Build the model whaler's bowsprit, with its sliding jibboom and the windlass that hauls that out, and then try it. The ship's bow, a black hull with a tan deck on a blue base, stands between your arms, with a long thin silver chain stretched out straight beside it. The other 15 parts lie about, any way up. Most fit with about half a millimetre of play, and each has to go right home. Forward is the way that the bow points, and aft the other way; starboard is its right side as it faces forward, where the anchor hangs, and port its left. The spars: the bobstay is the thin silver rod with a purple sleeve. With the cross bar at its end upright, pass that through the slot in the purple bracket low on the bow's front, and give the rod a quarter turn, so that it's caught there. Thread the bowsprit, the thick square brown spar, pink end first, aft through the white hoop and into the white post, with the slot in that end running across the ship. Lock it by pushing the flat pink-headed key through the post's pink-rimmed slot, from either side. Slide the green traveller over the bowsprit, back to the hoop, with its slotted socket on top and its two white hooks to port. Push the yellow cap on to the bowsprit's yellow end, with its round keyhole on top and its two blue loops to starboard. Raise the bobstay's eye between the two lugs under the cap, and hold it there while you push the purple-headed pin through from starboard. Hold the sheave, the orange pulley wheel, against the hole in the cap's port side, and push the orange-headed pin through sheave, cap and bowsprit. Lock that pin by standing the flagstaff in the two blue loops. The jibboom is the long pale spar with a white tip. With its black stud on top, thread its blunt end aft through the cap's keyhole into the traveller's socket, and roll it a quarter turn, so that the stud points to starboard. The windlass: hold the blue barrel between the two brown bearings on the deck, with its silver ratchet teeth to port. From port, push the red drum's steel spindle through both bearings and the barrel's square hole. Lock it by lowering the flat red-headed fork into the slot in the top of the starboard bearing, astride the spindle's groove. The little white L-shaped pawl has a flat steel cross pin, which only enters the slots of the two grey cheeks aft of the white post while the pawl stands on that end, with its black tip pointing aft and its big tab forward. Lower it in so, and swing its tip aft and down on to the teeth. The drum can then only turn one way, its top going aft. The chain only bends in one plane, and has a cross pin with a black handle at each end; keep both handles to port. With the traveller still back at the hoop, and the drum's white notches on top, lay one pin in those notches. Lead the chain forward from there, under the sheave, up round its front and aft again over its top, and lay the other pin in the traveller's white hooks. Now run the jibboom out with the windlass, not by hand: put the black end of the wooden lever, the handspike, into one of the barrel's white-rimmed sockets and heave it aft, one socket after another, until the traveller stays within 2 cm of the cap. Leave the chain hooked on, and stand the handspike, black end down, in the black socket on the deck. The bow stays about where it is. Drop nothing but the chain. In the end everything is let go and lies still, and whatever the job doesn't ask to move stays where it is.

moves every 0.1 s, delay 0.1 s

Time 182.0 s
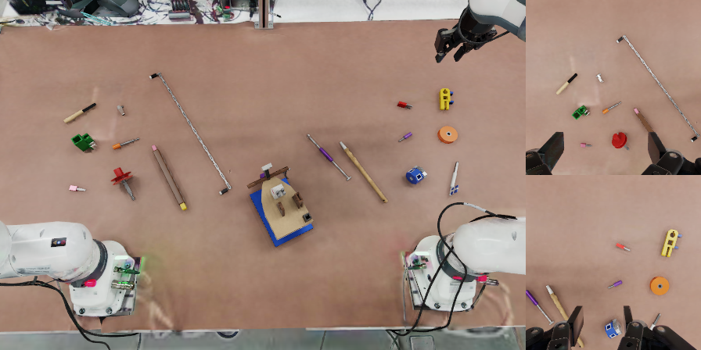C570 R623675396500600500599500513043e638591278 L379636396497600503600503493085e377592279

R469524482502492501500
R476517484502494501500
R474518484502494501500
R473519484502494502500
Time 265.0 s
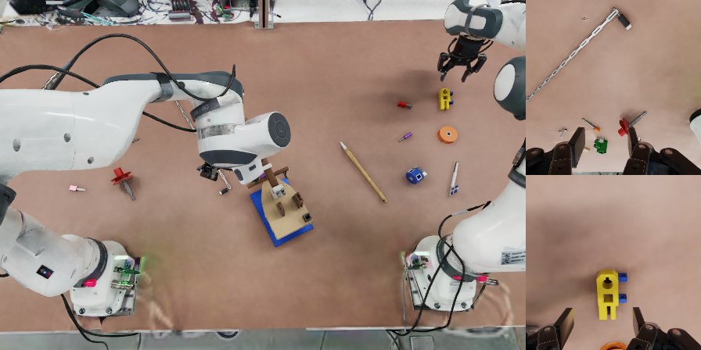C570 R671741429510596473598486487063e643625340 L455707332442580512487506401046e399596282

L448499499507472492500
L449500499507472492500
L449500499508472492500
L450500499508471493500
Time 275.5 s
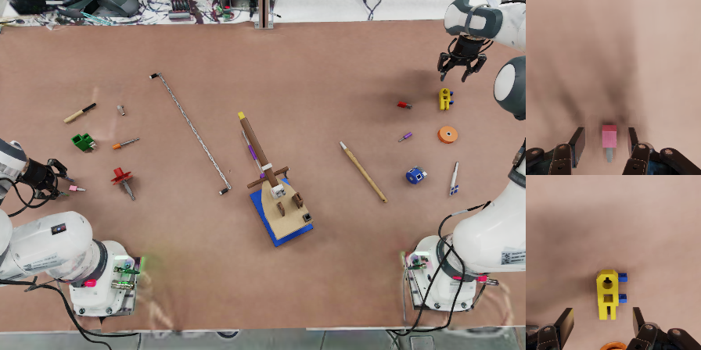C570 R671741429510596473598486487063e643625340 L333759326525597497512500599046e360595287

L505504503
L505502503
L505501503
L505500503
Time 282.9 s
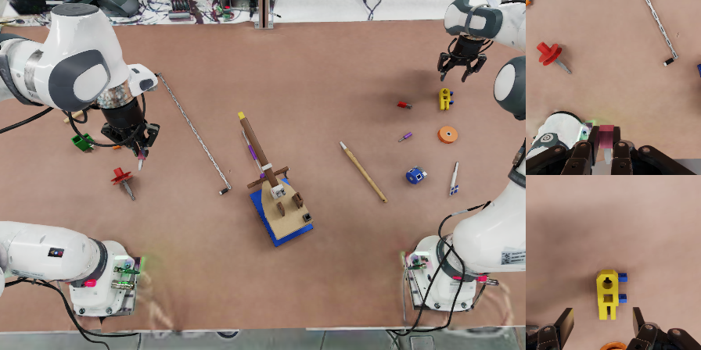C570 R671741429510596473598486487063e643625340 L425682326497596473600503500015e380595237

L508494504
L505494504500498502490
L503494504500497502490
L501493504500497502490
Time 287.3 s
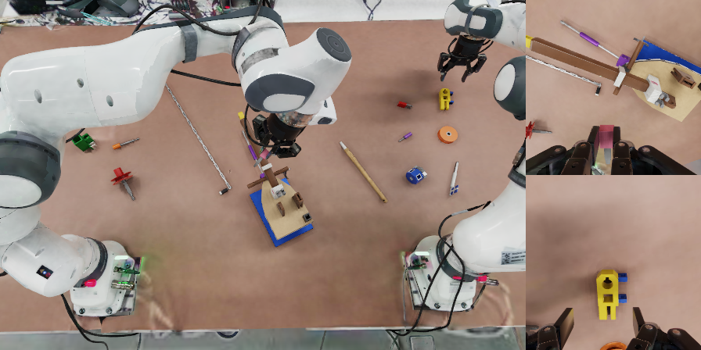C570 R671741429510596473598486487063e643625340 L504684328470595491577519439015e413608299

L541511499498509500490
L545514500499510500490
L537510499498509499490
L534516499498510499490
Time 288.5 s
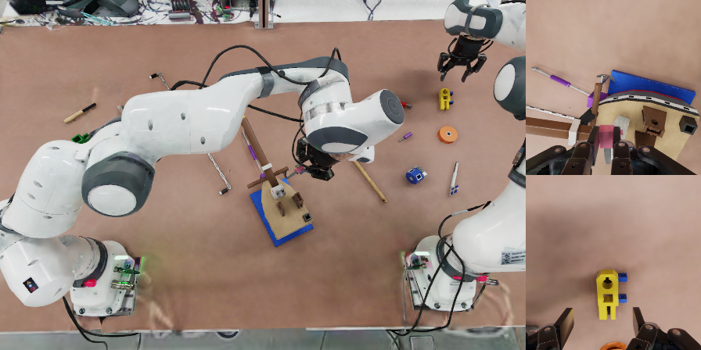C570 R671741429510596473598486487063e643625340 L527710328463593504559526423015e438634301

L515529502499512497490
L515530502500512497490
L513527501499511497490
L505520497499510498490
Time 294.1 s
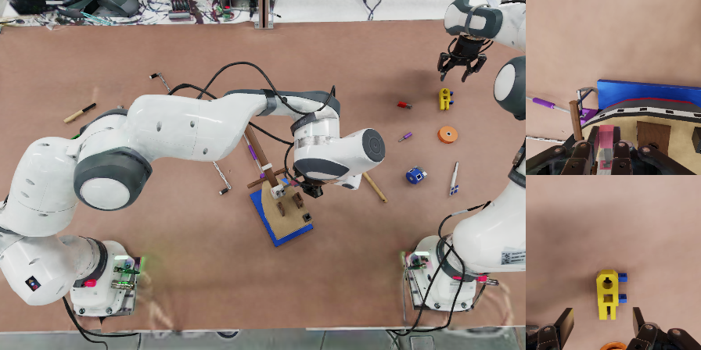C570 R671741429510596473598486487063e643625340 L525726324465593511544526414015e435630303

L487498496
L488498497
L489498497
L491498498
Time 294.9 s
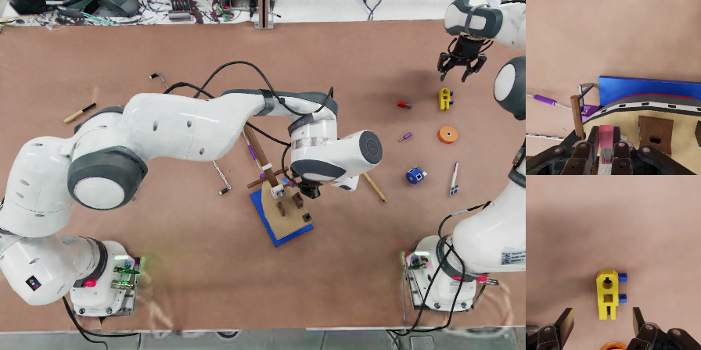C570 R671741429510596473598486487063e643625340 L523725324465593511544527414015e433628303

L495501497
L496502498
L498501499
hold
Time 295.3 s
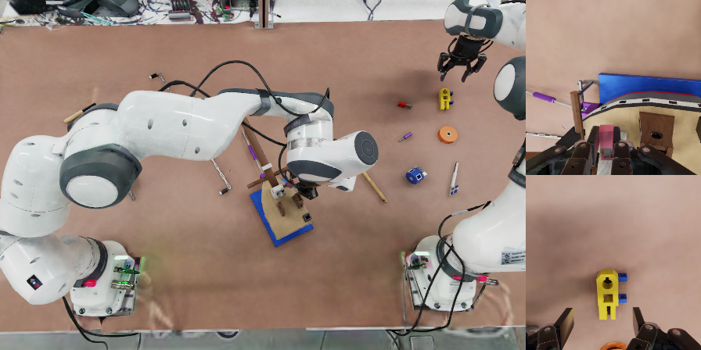C570 R671741429510596473598486487063e643625340 L521725323465593511544527415015e432626303

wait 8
L499500500
L497500499500500501490
L495500497
L492500496
L490501495
L488501494500500502490
L486500494
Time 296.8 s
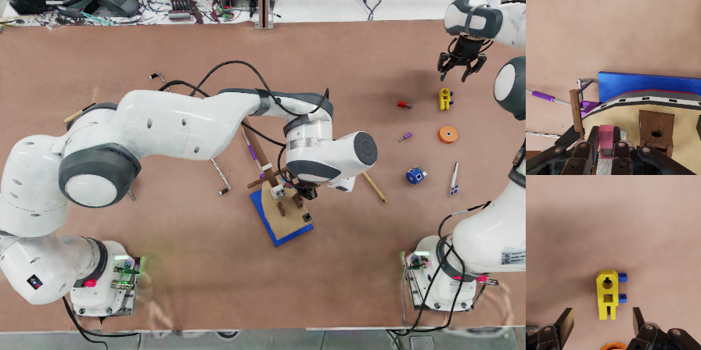C570 R671741429510596473598486487063e643625340 L521725323465593511544527414015e431626303

L486500493
L487500494
L489500495
L491500496
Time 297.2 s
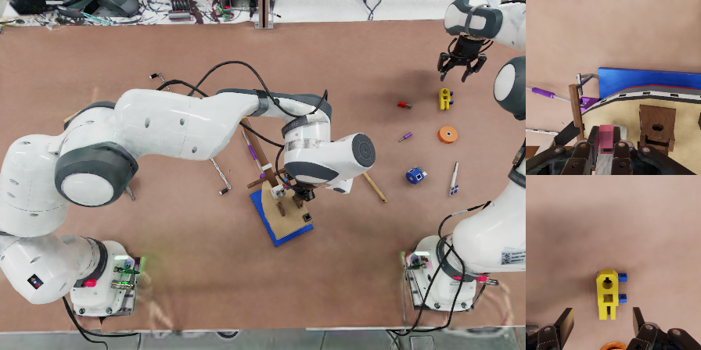C570 R671741429510596473598486487063e643625340 L519725322464593511544527414015e430625303

L493500497
L494500497
L495500498
L496500498
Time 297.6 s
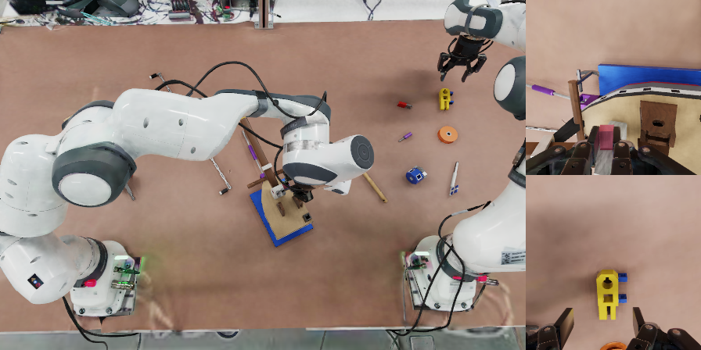C570 R671741429510596473598486487063e643625340 L517725321464592511544528414015e430624303

L498500499
L498500499
L498500499
L498500499
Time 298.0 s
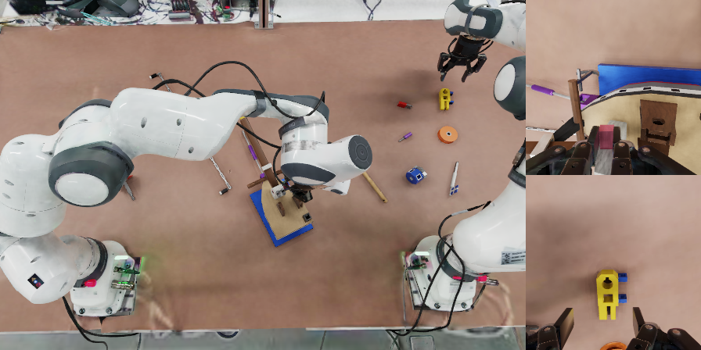C570 R671741429510596473598486487063e643625340 L517725321465593511544527414015e429624303

L498500499
L498500499
L498500499
L498500499
L498500499
L498500499
L498500499499499501514
L498500499499500501513
L498500499499500501513
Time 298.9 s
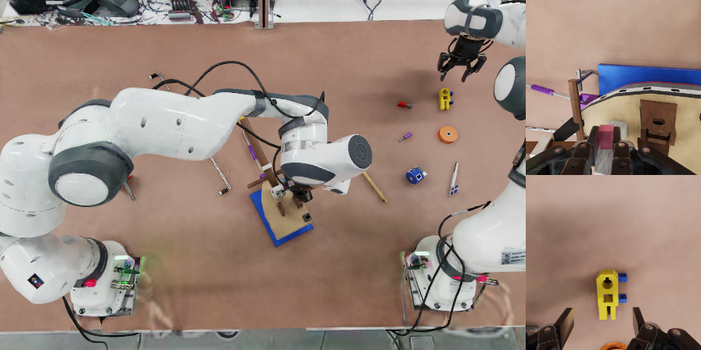C570 R671741429510596473598486487063e643625340 L517725321464593510544527415023e429623303

L501500501500500500505
L504500503
L504500503
L504500503
L504500503
L505500502
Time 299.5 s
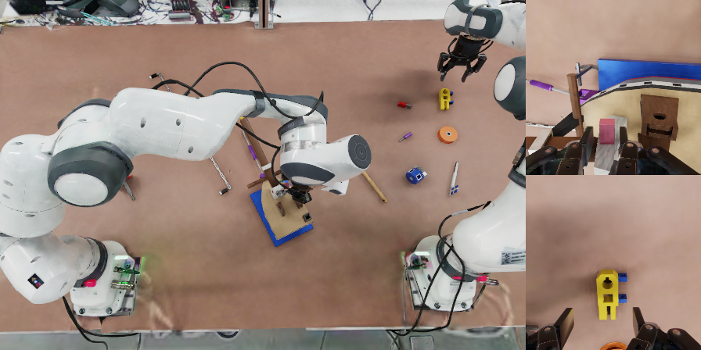C570 R671741429510596473598486487063e643625340 L516725320463592510544527415028e429623303

L505500501
L505500501
L505500501
L504500501
L503501501
L502501501
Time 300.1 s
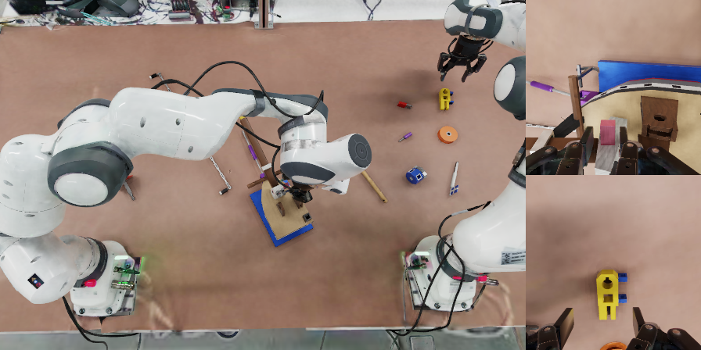C570 R671741429510596473598486487063e643625340 L516725321464593510545527415028e429623303

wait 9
L507494501
L513486501
L516478502
L516474503
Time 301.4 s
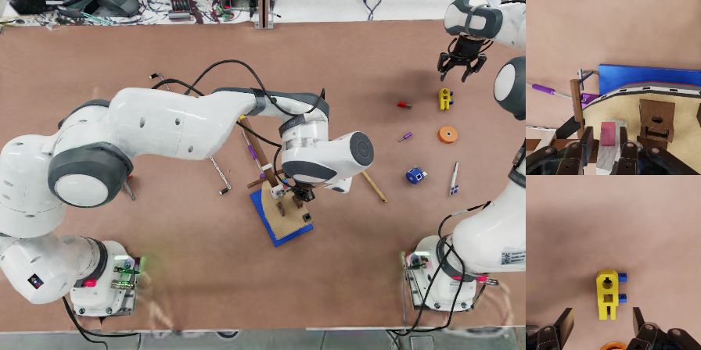C570 R671741429510596473598486487063e643625340 L519722321465593511545527415028e430623302

L505466506498499503500
L495461510496498504500
L479465512495498504500
L467469511493497504500
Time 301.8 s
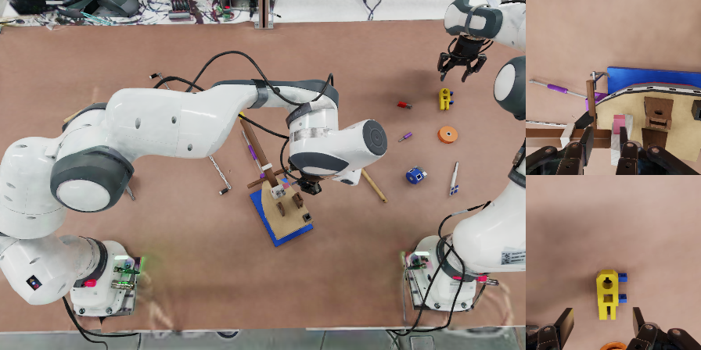C570 R671741429510596473598486487063e643625340 L521713324464593511545528415028e430623301

L457473508493497503500
L449474507493497503534
L444474505494497503534
L442474503495498503532
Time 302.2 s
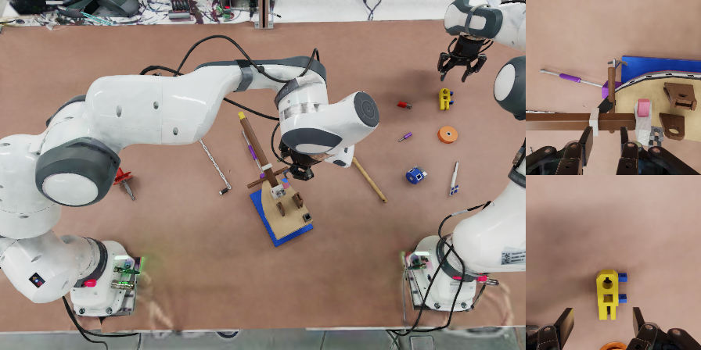C570 R671741429510596473598486487063e643625340 L513706330463593506546524415036e425619302

L453480499496499503520
L453481498496499503508
L452482498495498503500
L448481500495498503500
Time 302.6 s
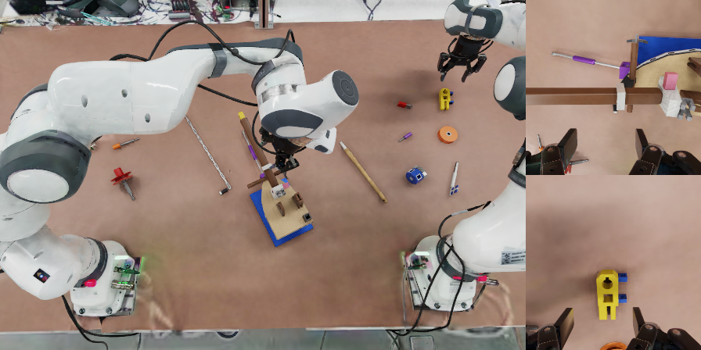C570 R671741429510596473598486487063e643625340 L501700333461592502547522415062e417612301

L456485499496498502500
L454484499496498502500
L452484499496498502500
L448483500495498502500
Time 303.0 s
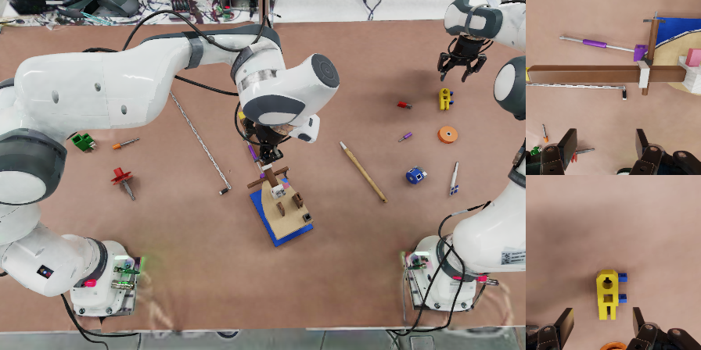C570 R671741429510596473598486487063e643625340 L489695337459591499548520415062e409606299

L457487498496498502500
L455487499496498502500
L453488499496497502500
L448488500495497502500
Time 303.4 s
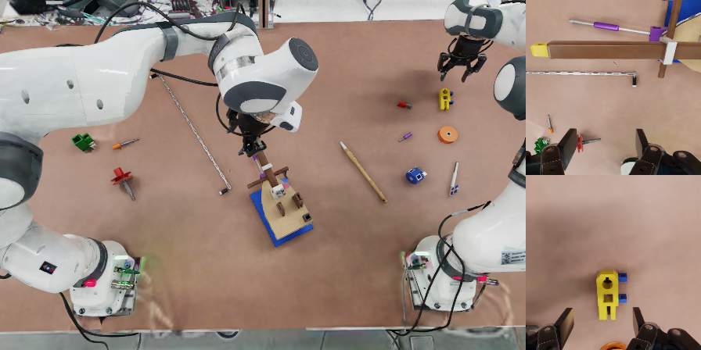C570 R671741429510596473598486487063e643625340 L480692340458591496549519415062e404602296

L456489498496497502500
L453489499496497502500
L451490500496498502500
L447490501495497502500
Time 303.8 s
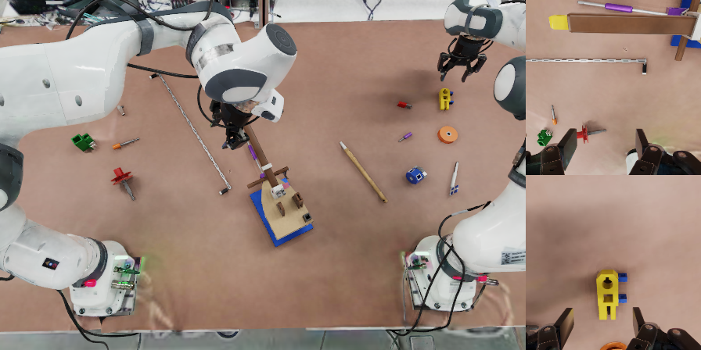C570 R671741429510596473598486487063e643625340 L467689343457590492550517415062e398599291

L456492498496497502500
L454492498496497502500
L453492498496497502500
L448493499495497502500
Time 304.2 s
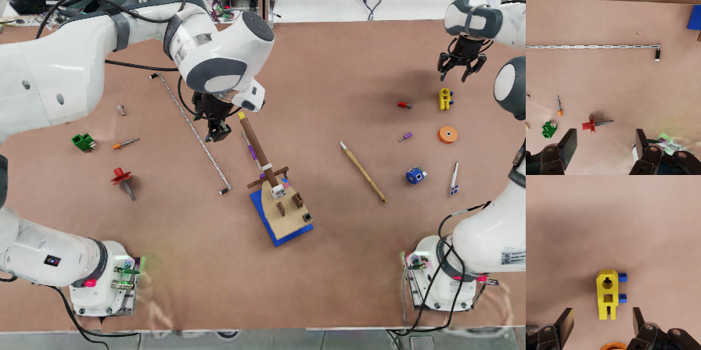C570 R671741429510596473598486487063e643625340 L457687347456589490551515415062e395596288

L457494497496497501500
L456495497495497501500
L454495498495497501500
L450496499495497501500
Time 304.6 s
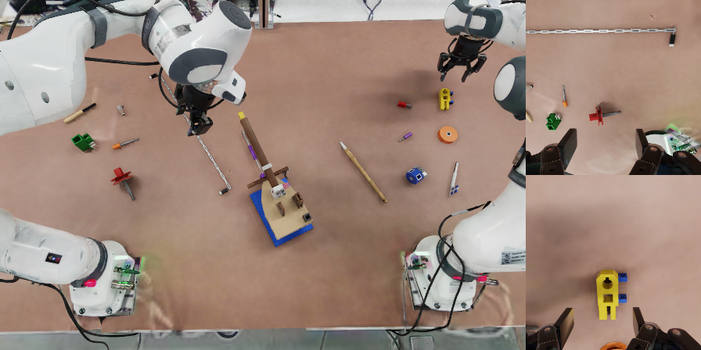C570 R671741429510596473598486487063e643625340 L444686350454588486551514415062e392595284

L459497496496497501500
L458498496496496501500
L457499496496496501500
L452500498495497501500
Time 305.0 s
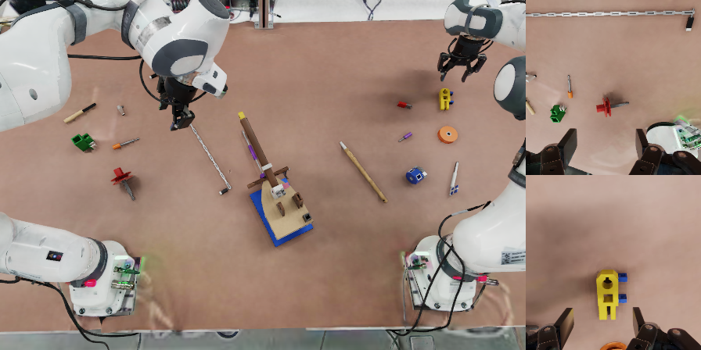C570 R671741429510596473598486487063e643625340 L434686353453587483553512416062e390594282

L461500497496497500500
L459502498496497500500
L458504499496497501500
L453506502496498501500
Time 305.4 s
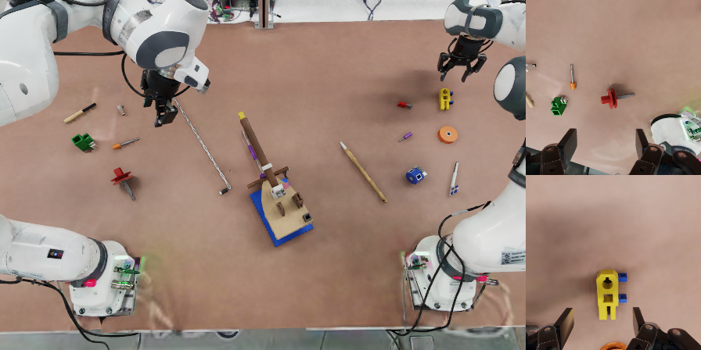C570 R671741429510596473598486487063e643625340 L423687356453585478555509417062e388593281

L461505500497498501500
L460507503
L458510505499499502500
L453512506499499502500
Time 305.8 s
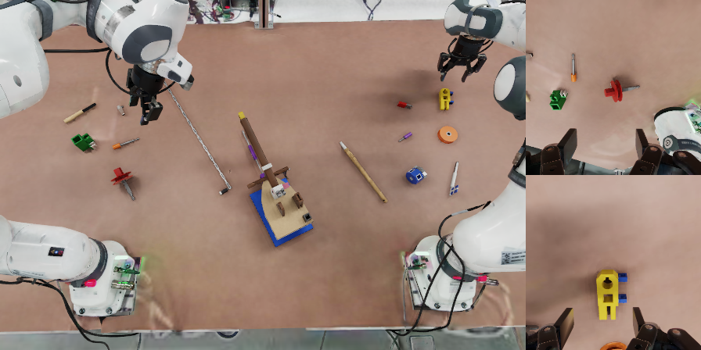C570 R671741429510596473598486487063e643625340 L412689358453584473557506418062e386593281

L461509503
L461512503498499502500
L460515504
L457519506497499502500
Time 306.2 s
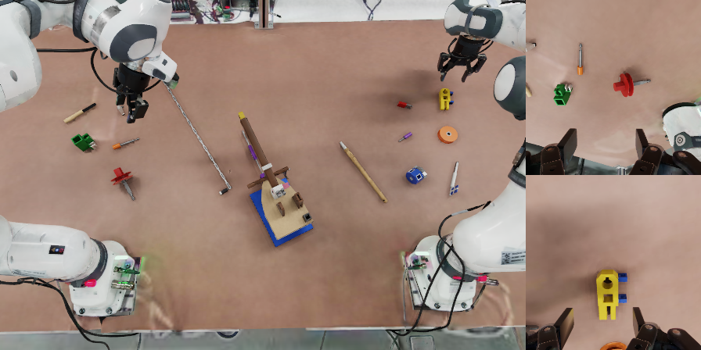C570 R671741429510596473598486487063e643625340 L401692361452583471558505419062e385593282

L466516504
L466520505497499502500
L466524507497499502500
L463529509496499502500
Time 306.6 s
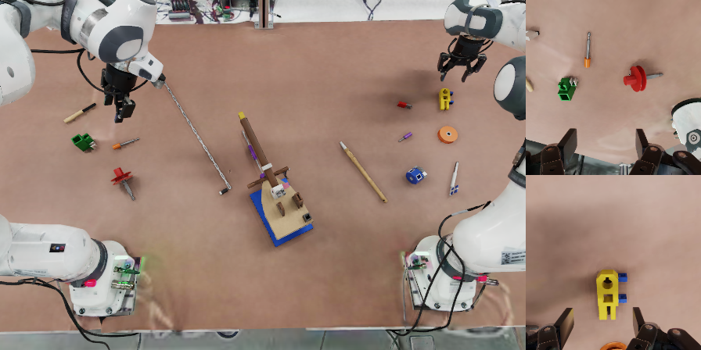C570 R671741429510596473598486487063e643625340 L390696363452582469559504420062e383593284

L470525506496499501500
L470528506496499501500
L469530507496499502500
L466533508496499502500
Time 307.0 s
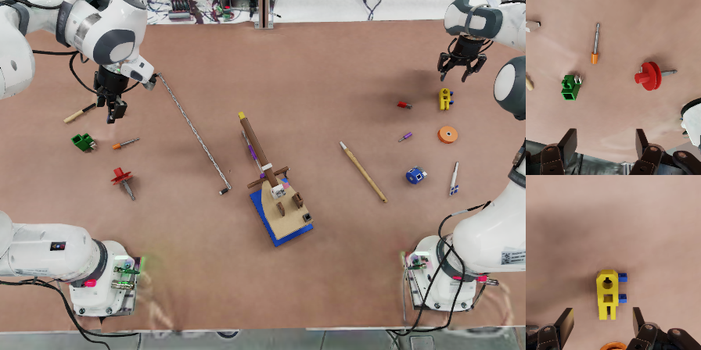C570 R671741429510596473598486487063e643625340 L380704366451580465560503420062e381595290

L473527505497499501500
L473529505496498501500
L471531505496498501500
L468534507496499502500
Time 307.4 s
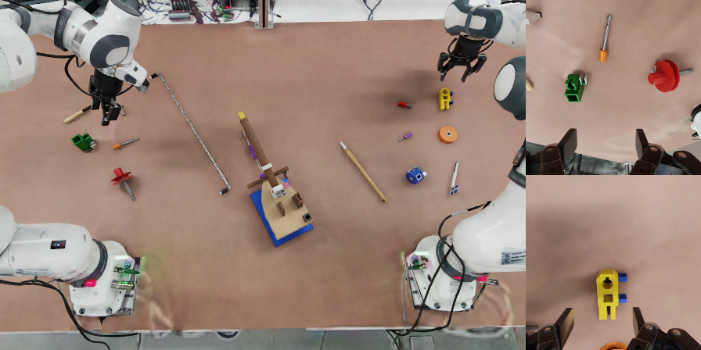C570 R671741429510596473598486487063e643625340 L373711368450578463562501421062e380597295

L475528506497499501500
L475529507496499501500
L473530508496498501500
L470533511496498501500
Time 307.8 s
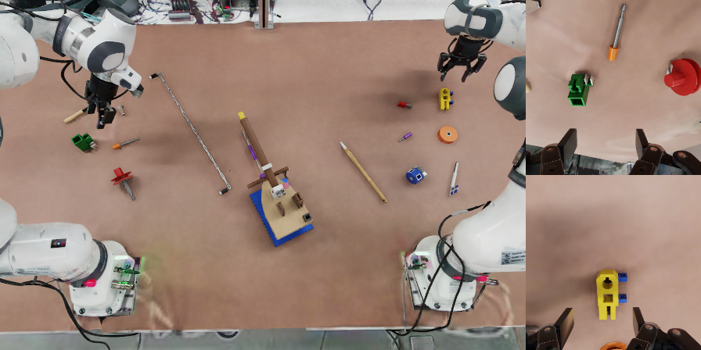C570 R671741429510596473598486487063e643625340 L364719369450577460562500422062e378600301

L476527509497498501500
L475530509496498501500
L473531510496498501500
L472531510496499501500
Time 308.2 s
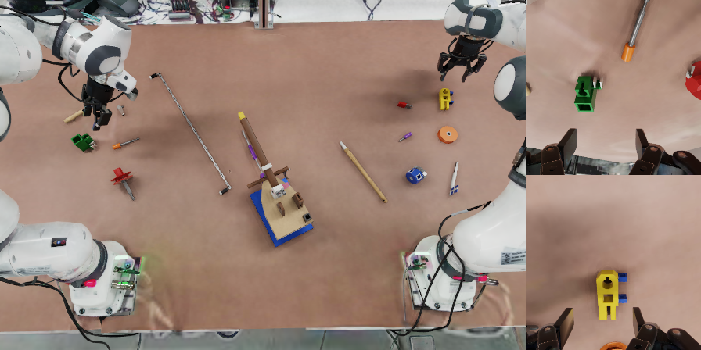C570 R671741429510596473598486487063e643625340 L356727371449575457564499423062e375604308

L476528509497499500500
L479526507497498500500
L482521506497499500500
L485518506
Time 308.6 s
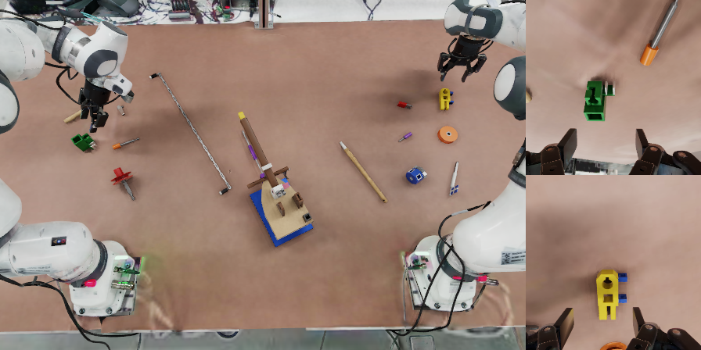C570 R671741429510596473598486487063e643625340 L349735374449573454565497424062e373608315

L487515505498499500500
L489513504
L490511503
L490511502498500500500
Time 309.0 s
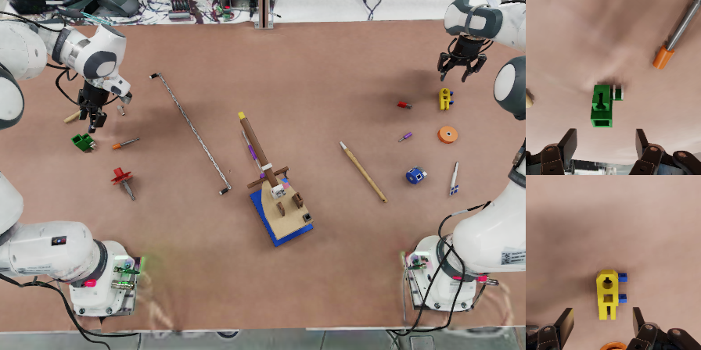C570 R671741429510596473598486487063e643625340 L346739375449572453566496425062e371611318

L490511502
L491511502
L492510501
L494508500
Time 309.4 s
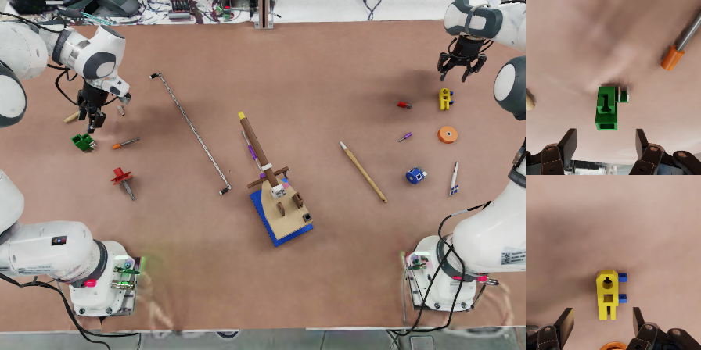C570 R671741429510596473598486487063e643625340 L344741376449572452565496425062e371613320

L495506500
L496504499
L497503499
L497503499
L497504499
L497504499
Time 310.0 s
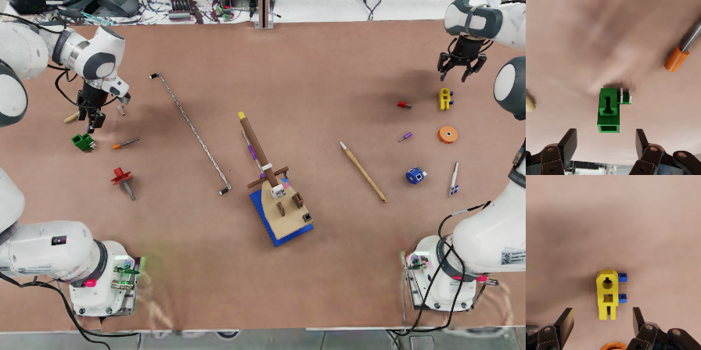C570 R671741429510596473598486487063e643625340 L343741376449571452565496425062e370613321

L498503499
L500502500
hold
L502500501
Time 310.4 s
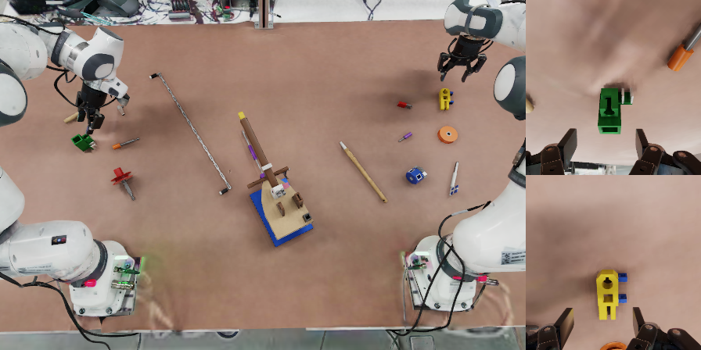C570 R671741429510596473598486487063e643625340 L342742375449571451566495425062e370614321

L502499501
hold
hold
hold
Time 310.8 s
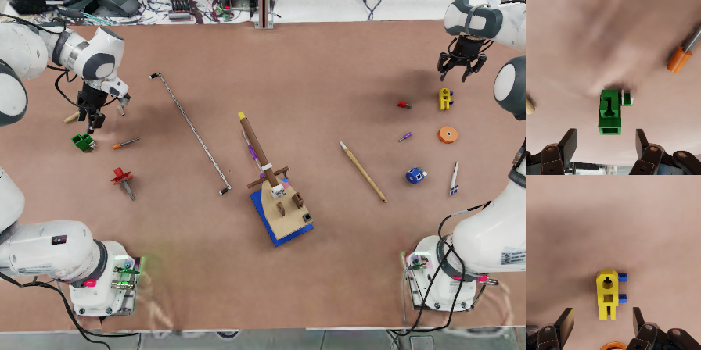C570 R671741429510596473598486487063e643625340 L343742376449572452565495424062e370614321

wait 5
L493510491
L486519485499499501500
L483524481
L483527481
